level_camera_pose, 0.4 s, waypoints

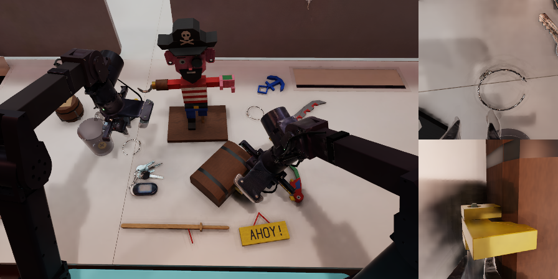R 107 659 304, -37 93 1, -70 -29 65, 12. L -238 626 443, 10 99 2, -14 3 -99, 21. Camera 690, -1 84 54, 100 1 0
R527665326463593501430471565012 L440656361510599502486503401021

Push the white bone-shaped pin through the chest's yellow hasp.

R526664325462592500430471565009 L440656361510599502486504401020
